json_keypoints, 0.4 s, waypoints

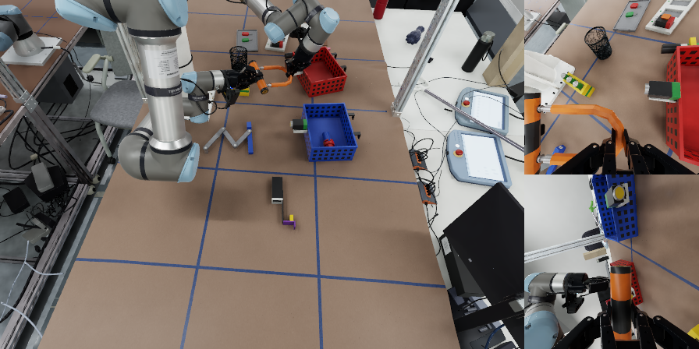R 343 -41 184, 83 50 -25, -37 14 -92, 35. L 477 41 146, -39 15 -91, 83 50 -27, 16. Camera 416 -1124 1014, -3 58 -82, 100 6 1
{"right": {"points": [243.5, -100.9, 214.4, 352.9, -44.7, 209.5, 332.7, -36.9, 158.6]}, "left": {"points": [523.6, 23.3, 255.0, 492.2, 50.3, 140.9, 462.2, 32.3, 150.6]}}

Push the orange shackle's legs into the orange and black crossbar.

{"right": {"points": [244.3, -100.8, 213.8, 347.3, -42.1, 192.6, 340.0, -39.2, 174.2]}, "left": {"points": [532.7, 28.9, 249.0, 491.6, 50.4, 137.8, 475.3, 40.3, 143.7]}}
